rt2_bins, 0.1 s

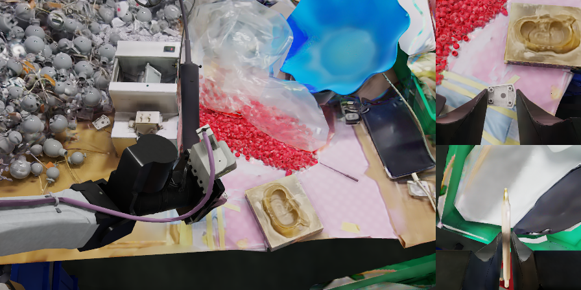R 150 -460 -25, 28 -24 -93, -68 -73 -2, 9. L 275 -28 72, 52 -70 -49, -81 -59 -3, 31. Camera -64 -85 813, 50 8 -86, 16 -99 0

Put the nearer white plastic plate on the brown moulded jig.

0 128 127 126 127 128 128 242 129 116 129 127 128 127 175
